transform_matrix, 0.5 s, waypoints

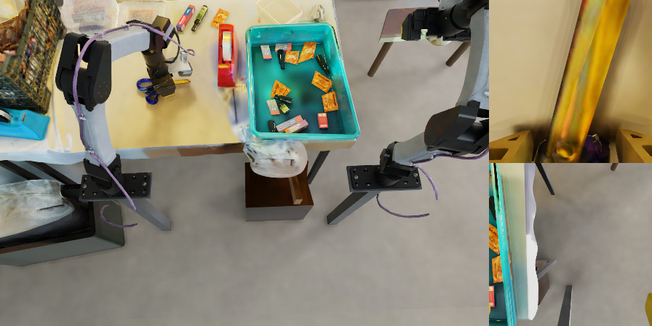R 277 -447 292, 44 2 -90, -2 -100 -3, 93. L 334 266 13, -1 0 -100, -93 -37 1, 47. Camera -301 16 979, 35 0 -94, -3 -100 -1
right matrix: 0.899 -0.020 0.438 0.277 -0.033 -0.999 0.022 -0.447 0.437 -0.035 -0.899 0.292; gripper: 0.093
left matrix: 0.368 -0.930 -0.013 0.334 -0.930 -0.368 0.002 0.266 -0.006 0.012 -1.000 0.013; gripper: 0.047

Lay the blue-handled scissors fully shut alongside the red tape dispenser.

left matrix: 0.553 -0.833 -0.005 0.351 -0.833 -0.553 -0.002 0.248 -0.001 0.005 -1.000 0.057; gripper: 0.002
